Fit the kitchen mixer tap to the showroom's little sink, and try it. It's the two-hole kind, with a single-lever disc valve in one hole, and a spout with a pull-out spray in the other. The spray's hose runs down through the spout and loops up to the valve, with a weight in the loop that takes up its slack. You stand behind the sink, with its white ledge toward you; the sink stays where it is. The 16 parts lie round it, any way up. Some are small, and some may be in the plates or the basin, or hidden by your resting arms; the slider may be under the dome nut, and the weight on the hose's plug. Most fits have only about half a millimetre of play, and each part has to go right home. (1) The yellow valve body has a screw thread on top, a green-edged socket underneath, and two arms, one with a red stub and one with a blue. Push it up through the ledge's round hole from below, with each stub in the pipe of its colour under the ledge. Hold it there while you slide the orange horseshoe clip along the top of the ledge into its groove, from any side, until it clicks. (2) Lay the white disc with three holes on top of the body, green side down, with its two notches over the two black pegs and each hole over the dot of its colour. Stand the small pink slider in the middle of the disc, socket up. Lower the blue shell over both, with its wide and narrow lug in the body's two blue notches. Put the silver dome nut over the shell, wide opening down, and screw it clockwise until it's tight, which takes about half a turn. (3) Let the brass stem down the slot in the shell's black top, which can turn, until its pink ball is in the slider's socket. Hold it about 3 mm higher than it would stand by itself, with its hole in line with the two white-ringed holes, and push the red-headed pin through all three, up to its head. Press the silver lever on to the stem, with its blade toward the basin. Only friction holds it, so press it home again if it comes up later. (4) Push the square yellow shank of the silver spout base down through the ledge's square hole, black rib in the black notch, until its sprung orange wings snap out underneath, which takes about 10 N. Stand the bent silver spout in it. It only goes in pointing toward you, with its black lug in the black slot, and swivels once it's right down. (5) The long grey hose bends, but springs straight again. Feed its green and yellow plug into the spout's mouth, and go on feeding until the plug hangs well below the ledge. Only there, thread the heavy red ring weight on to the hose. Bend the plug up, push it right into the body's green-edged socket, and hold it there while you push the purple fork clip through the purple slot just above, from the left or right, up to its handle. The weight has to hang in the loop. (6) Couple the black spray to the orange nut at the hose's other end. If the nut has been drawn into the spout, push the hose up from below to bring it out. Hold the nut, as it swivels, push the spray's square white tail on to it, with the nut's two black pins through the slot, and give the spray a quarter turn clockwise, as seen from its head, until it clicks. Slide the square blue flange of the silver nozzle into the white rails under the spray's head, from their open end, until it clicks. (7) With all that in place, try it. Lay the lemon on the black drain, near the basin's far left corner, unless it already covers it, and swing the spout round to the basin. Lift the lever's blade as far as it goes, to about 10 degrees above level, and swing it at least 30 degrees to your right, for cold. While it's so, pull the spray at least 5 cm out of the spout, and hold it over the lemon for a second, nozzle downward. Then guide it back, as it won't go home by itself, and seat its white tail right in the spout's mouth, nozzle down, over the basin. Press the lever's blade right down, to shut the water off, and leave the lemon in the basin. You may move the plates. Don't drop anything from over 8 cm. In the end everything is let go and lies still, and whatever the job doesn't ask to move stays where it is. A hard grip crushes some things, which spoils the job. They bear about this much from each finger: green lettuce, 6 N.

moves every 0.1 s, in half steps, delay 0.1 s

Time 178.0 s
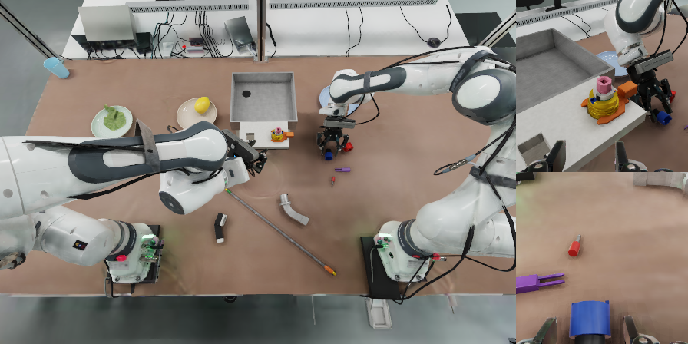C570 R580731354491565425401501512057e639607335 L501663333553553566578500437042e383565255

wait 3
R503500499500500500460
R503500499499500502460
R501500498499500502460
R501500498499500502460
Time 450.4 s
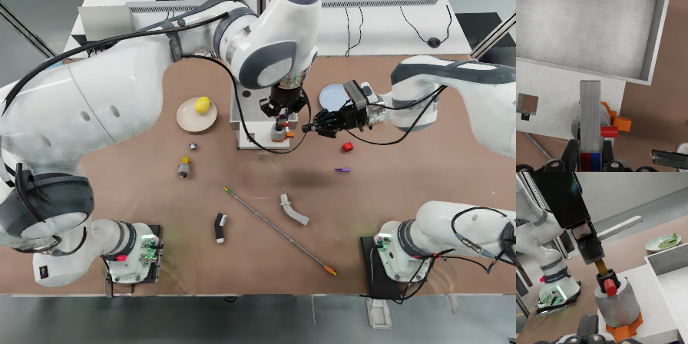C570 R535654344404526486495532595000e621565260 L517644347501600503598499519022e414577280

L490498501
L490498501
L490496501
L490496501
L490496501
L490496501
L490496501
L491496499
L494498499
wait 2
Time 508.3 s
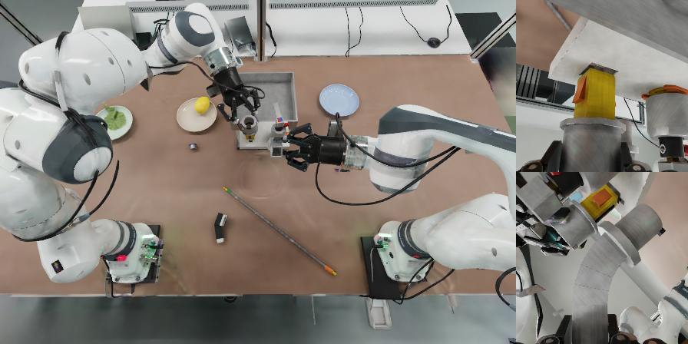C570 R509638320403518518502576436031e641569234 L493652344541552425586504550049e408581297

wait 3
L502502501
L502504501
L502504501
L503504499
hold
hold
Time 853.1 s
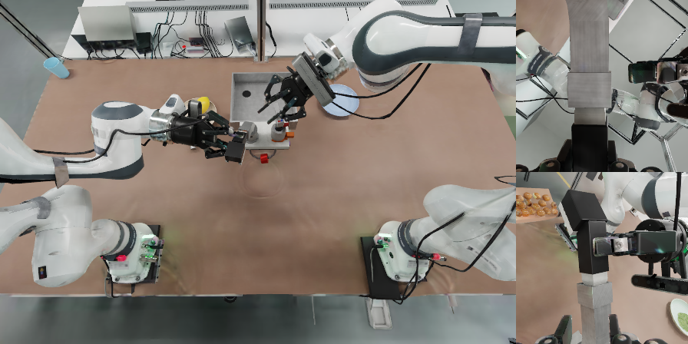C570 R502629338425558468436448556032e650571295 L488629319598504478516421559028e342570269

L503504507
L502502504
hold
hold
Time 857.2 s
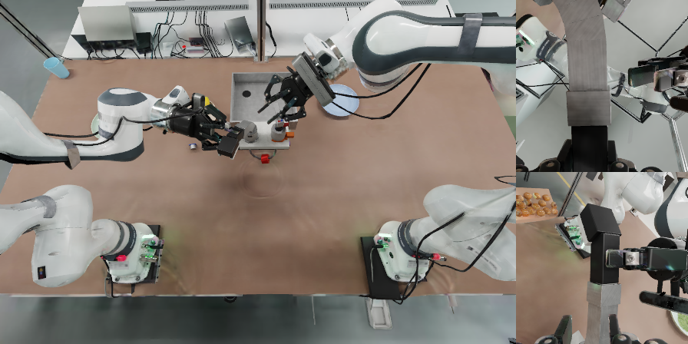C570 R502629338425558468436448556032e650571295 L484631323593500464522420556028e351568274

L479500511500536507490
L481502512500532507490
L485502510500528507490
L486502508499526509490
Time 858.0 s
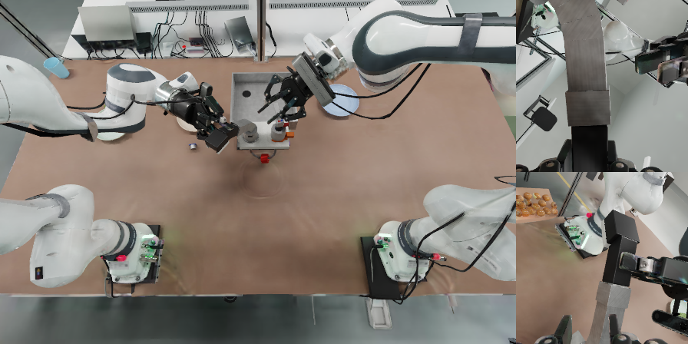C570 R502629338425558468436448556032e650571295 L480630326581500441535420548028e371566280

L490504505502512508490
L491504504502508508490
L492504502500506507490
L492504502500504507490
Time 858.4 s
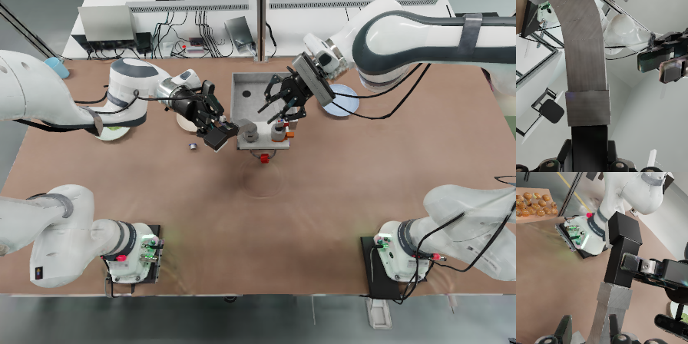C570 R502629338425558468436448556032e650571295 L479630326578500438537420546028e377566281

L492504502500504507490
L492504502500504507490
L492504502500504507490
L492504502500504507490
L492504502500504507490
L493502503499504506490
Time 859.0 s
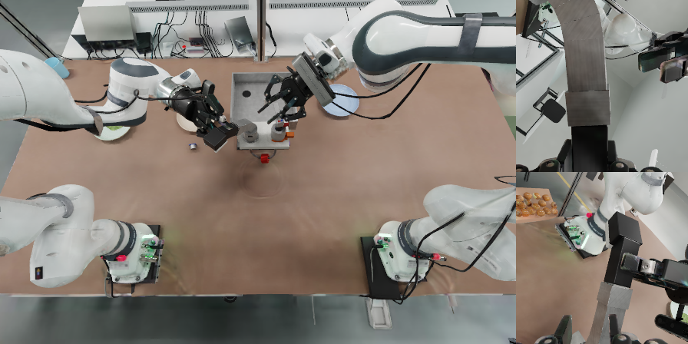C570 R502629338425558468436448556032e650571295 L479630327578501437538420545028e377566281

L495502501
L496502500
L497502498
L497502498
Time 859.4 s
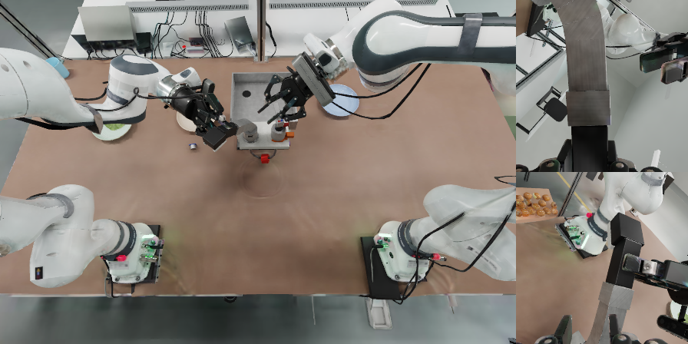C570 R502629338425558468436448556032e650571295 L478630327577502436540420545028e378566281

L497502498
L497502498
L497502498
hold
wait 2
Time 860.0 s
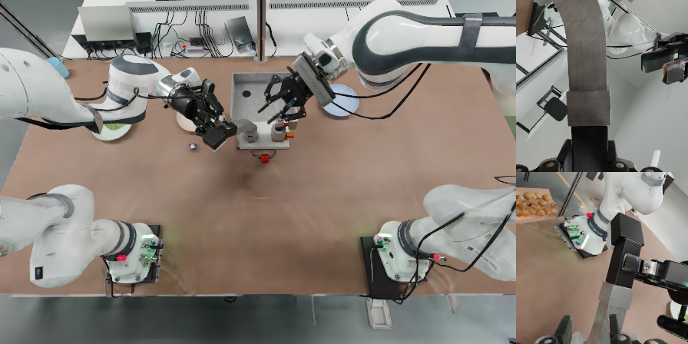C570 R502629338425558468436448556032e650571295 L478630327577503436541421545028e378566281

hold
hold
L500498500500500500526
L500492500500500500526
L500492500500500500526
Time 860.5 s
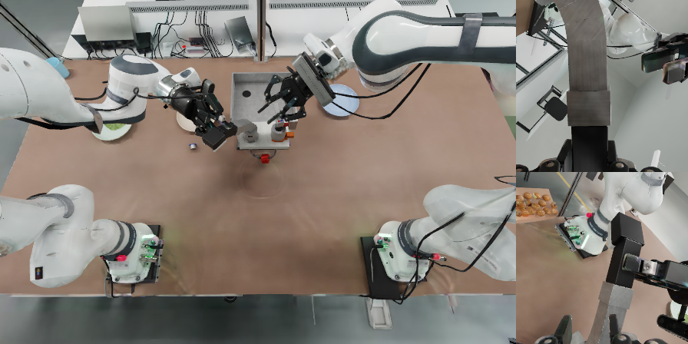C570 R502629338425558468436448556032e650571295 L478631327577503436541421545032e378566281

L500494500500500500518
L501494498500500500507
L502494497
L502494497
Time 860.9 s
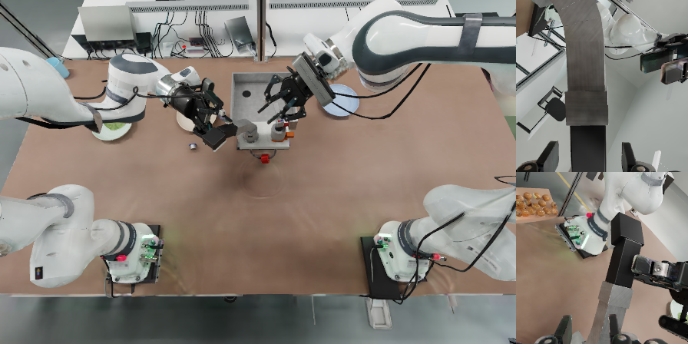C570 R502629338425558468436448556032e650571295 L478630327577503436541421545054e378566281

L502494497
L502494497
L502494497
L502496497
L502496497
L502496497
L502496497
L501496498
L501496498
L501496498
L501496498
L501496498
L501496498
L501496498
L501496498
L501496498
L501496498
L499496497
L499496497
hold
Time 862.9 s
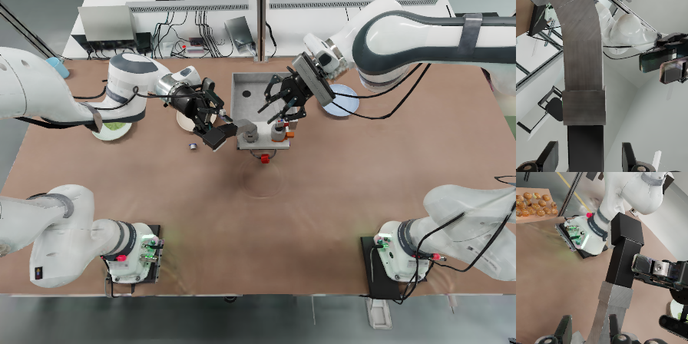C570 R502629338425558468436448556032e650571295 L478630327577503436541421545054e378566281

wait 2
L499502497
L499502497
L481502512
L464502525
L438514533504498505500
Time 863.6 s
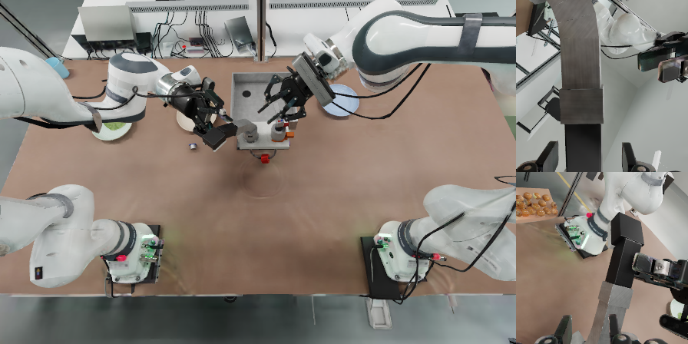C570 R502629338425558468436448556032e650571295 L478629327577503436541421545054e377566281

L416524538508498510500
L407528538511498513500
L414540527516496516500
L424552515519494523500
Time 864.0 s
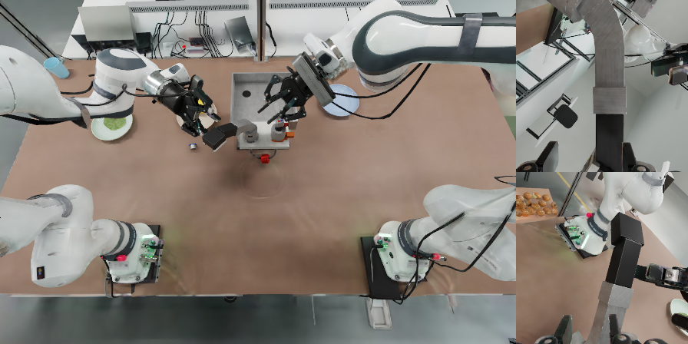C570 R502629338425558468436448556032e650571295 L468635332577512437546422542054e373566281

L441550504518494520500
R498500496499500495500 L446552496517492522500
R497498493498500487500 L447560491518492525500
R497498493498500485500 L452552490515494521500
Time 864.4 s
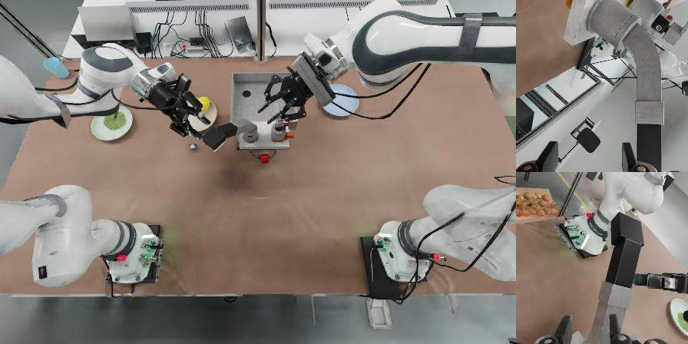C570 R502629338425558468436448556032e650571295 L459643335576528441555424535054e365566279

R495498492496502472500 L450556493517494522500
R494500494497504458500 L446564496520492526500
R491502499500506458500 L454558498516494524500
R486506501504508451500 L453562497515494525500
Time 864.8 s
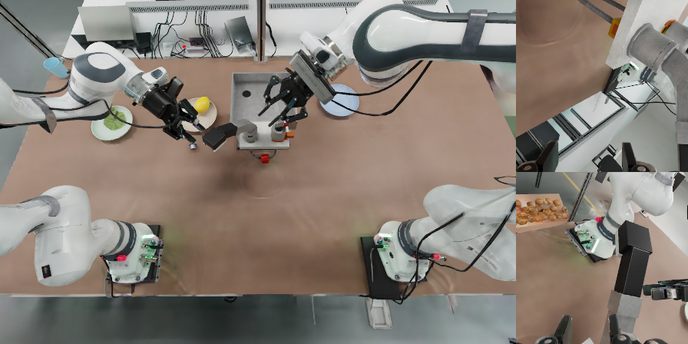C570 R503628334429560464432454557032e649571294 L452652336573545448564429528054e355567275

R482508499509510447500 L451570501517492529500
R484510500508510451500 L456564499515494525500
R483508501514512450500 L455568501514494527500
R486506503516514449500 L451576503517492529500
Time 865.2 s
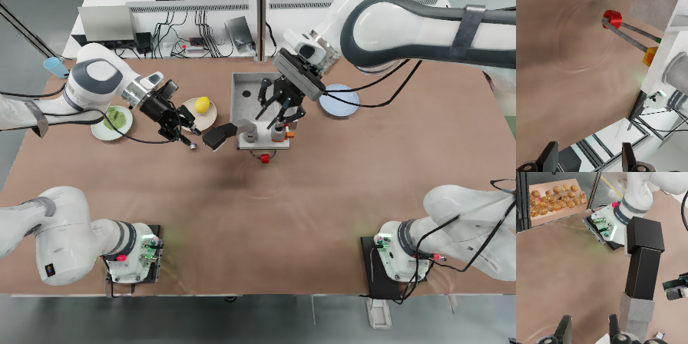C570 R501627331442573464424469558032e638567288 L445663339566562458574437523054e351567271

R490504505517512456500 L457568502514494527500
R490500505521516457500 L457572502514494527500
R490498501525518454500 L453578504516492531500
R493496500522516460500 L456570504512494526500
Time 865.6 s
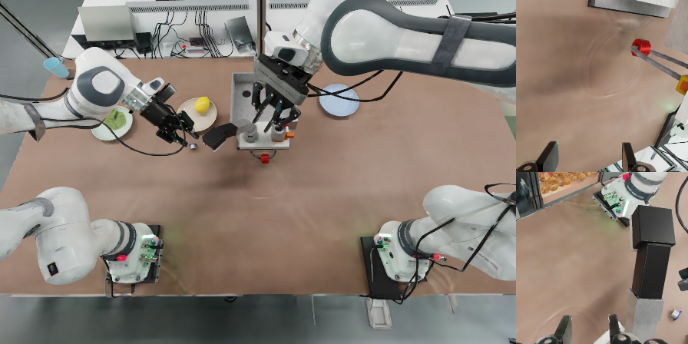C570 R500628329456585470422480559032e628566281 L440672342557575468582445518054e351567268

R489494498527518463500 L455576505513494529500
R491494499532520463500 L452582511515492533500
R491494499528518468500 L455576508512492531500
R490490494533520473500 L454584510511492532500
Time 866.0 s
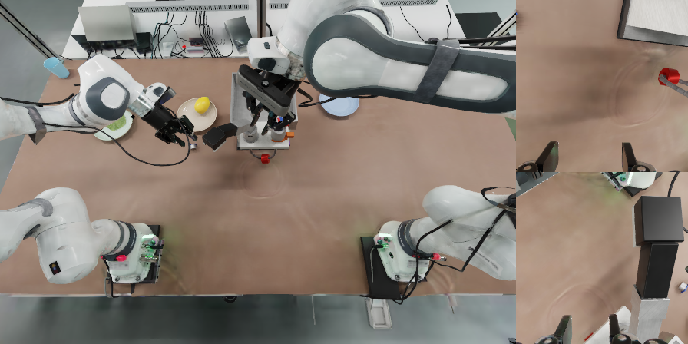C570 R498628327468593482423486562032e623566277 L436681346548585480588455516054e353567267

R490488497538524476500 L450596517513494536500
R492488498533522480500 L450592517510494534500
R487484490534522490500 L450602521511494537500
R486482492536524494500 L447610526512492542500
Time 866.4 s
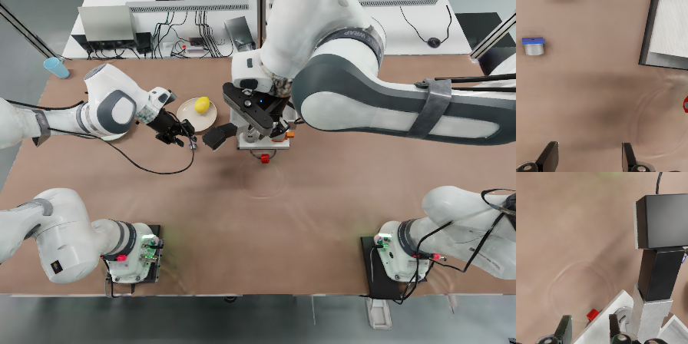C570 R497628325479598500427484566032e621566275 L432688350538592492592464515054e356566267

R489482491531522500500 L451602524510492538500
R490486482529522506500 L450608528509492540500
R491490483529522510500 L448610532509492540500
R493494484525520513500 L446606531508492537500
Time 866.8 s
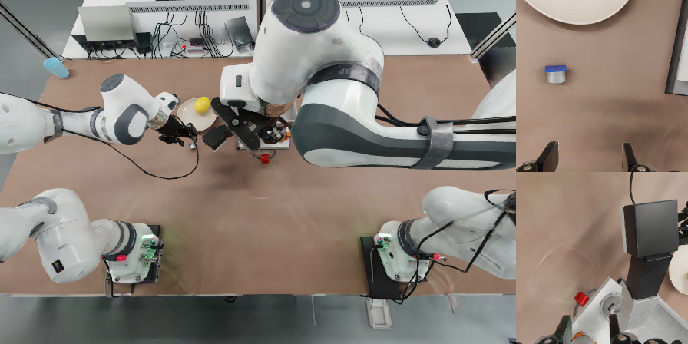C570 R495626323481596519433473569032e622566275 L429697355524597503596476515054e365565271

R493494480524520519500 L449602527506492536500
R494494483523520521500 L453594523504494533500
R495494485520518521500 L455584520501494529500
R499496490513514517500 L458568515498494522500
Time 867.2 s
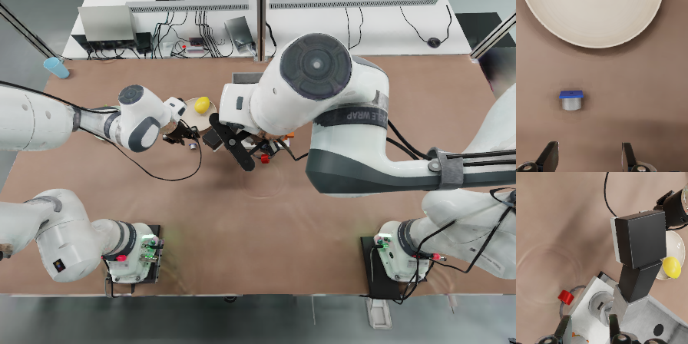C570 R493625320477592533441460570032e627565276 L427705360513598512598485516054e374565276

R499496495512514519500 L460562516497494521500
R497496498513516522500 L460556516495494520500
R495496497513516522500 L460556516495494520500
R498498496510514518500 L461554511494496517500
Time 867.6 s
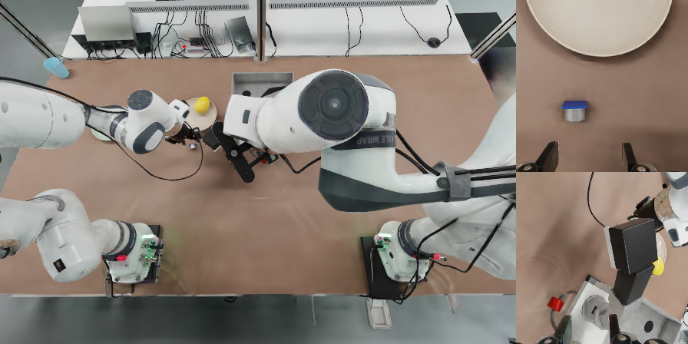C570 R492624318471587540448451570032e631565278 L427709362507598516598490517054e379566279

R498498496508512519500e521502515 L461556511494496517500
R497496498508514521500e522502518 L458556512496496519500
R498498499507512520500 L459556510496494519500
R500498493504510516500 L459554510494494517500
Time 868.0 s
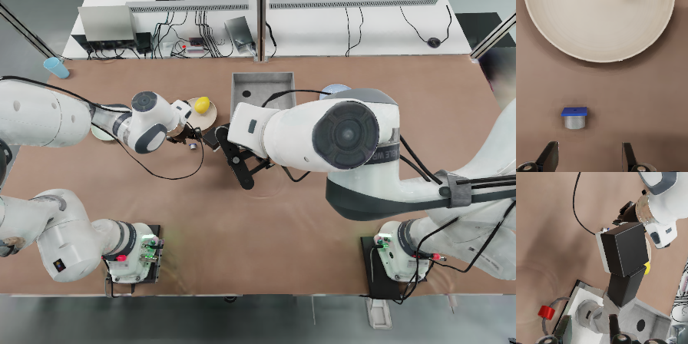C570 R491623317466582546457443570032e634565279 L427711364505598518598492517054e381566281

R500498493502508513500 L458550508492494516500
R498498496503508511500 L457546505492496516500
R497498501502506508500 L458544503491496515500
R499500502503506507500 L458542503492496514500
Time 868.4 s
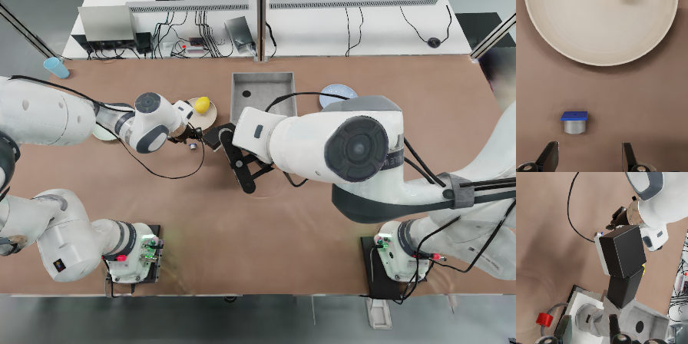C570 R491623315462579548462440570032e636565281 L427712365503598519598493518054e383567282

R500500504502506504500 L458542500492496514500
R500498504502506504500 L458544500492496514500
R500498504502504504500 L458544500492496514500
R500498504502504504500 L458544500492496514500
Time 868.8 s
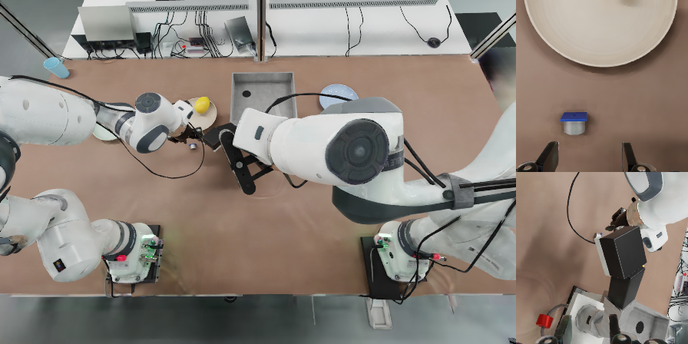C570 R491623315462579548463440570032e636566281 L427712365503598519598493518054e383567282

R500498504502504504500 L458544500492496514500
R499498506502504504500 L458544500491496515500
R499498506502504504500 L461540500492496514500
R500500504 L469532500493498512500
L476522497492498509500
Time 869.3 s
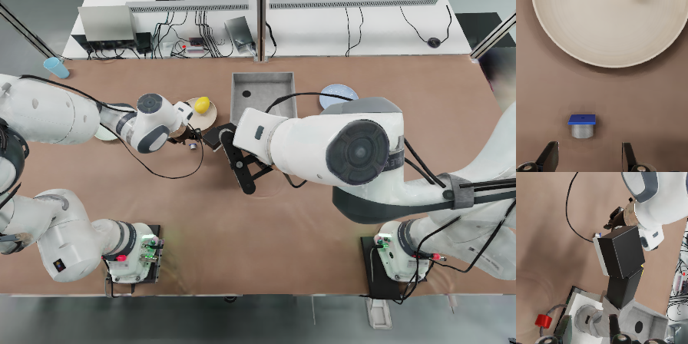C570 R491623315462579548463439570032e636566281 L424715366501598518598496519054e385568284

L479518497493498508500
L480516495493498508500
L479516492493498508500
L479516492493498508500
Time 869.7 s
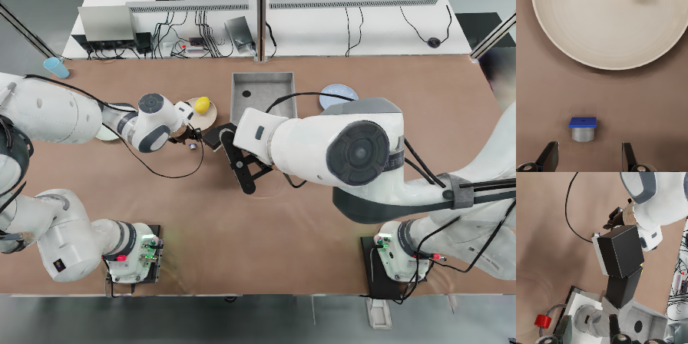C570 R491623315461578549464439570032e636566281 L424715366500598518598497519054e386568284

L479518492493498508500
L479518492493498508500
L479518492493498508500
L479518492493498508500
